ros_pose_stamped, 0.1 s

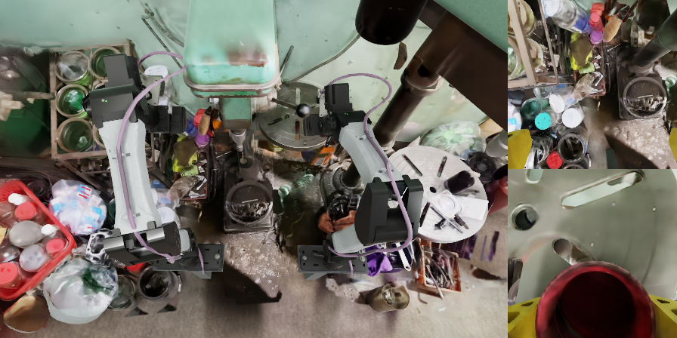R 383 -183 552, 57 3 -82, 8 -100 2, 64. L 276 269 704, 51 2 -86, 1 -100 -2, 94. Camera -157 28 1288, 46 0 -89, 1 -100 1
right_pose: {position: {x: 0.3829, y: -0.1829, z: 0.5517}, orientation: {x: -0.953, y: -0.038, z: -0.301, w: 0.003}}
right_gripper: {position: 0.0643}
left_pose: {position: {x: 0.2762, y: 0.2692, z: 0.7040}, orientation: {x: -0.964, y: 0.000, z: -0.265, w: 0.011}}
left_gripper: {position: 0.0944}

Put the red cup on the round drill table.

right_pose: {position: {x: 0.3842, y: -0.1798, z: 0.5484}, orientation: {x: -0.953, y: -0.039, z: -0.299, w: 0.012}}
right_gripper: {position: 0.0571}
left_pose: {position: {x: 0.2761, y: 0.2691, z: 0.7041}, orientation: {x: -0.964, y: 0.000, z: -0.265, w: 0.011}}
